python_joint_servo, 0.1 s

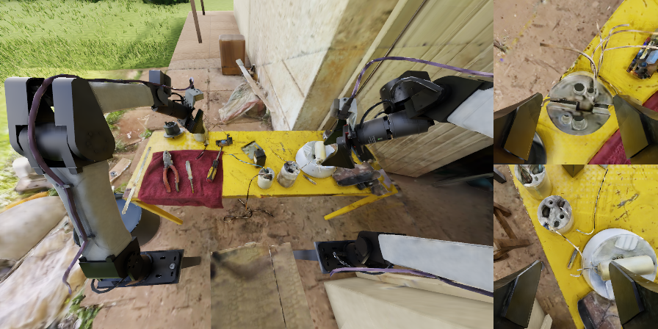R joints -6 78 65 -60 -43 -67, 277 -247 178, 29 65 -71, 92 -39 1, 83. L joints -2 129 101 -28 33 39, 532 218 70, 45 -56 -70, -78 -62 0, 86. Camera 18 24 515, 54 -5 -84, -5 -100 2
right.servo_j([-0.103, 1.362, 1.129, -1.041, -0.744, -1.164])
right.gripper.move(0.083)
left.servo_j([-0.036, 2.254, 1.765, -0.494, 0.575, 0.688])
left.gripper.move(0.086)

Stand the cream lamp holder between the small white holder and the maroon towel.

right.servo_j([-0.239, 1.419, 1.263, -1.298, -0.776, -1.386])
left.gripper.move(0.087)
